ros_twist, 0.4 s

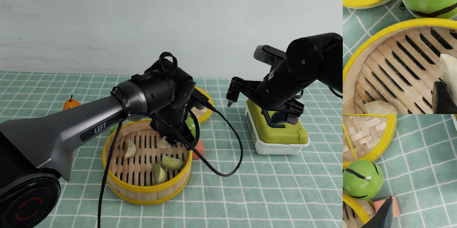R 454 -167 166, 46 10 -88, -25 -94 -23, 99. L 430 20 93, 33 1 -94, -64 -73 -23, 23. Camera 27 18 530, 74 0 -67, 2 -100 2

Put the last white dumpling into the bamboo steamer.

right_twist: {linear: {x: 0.000, y: 0.000, z: 0.000}, angular: {x: 0.00, y: 0.00, z: 0.00}}
right_gripper: {position: 0.099}
left_twist: {linear: {x: 0.004, y: -0.004, z: -0.006}, angular: {x: 0.00, y: 0.00, z: 0.02}}
left_gripper: {position: 0.017}
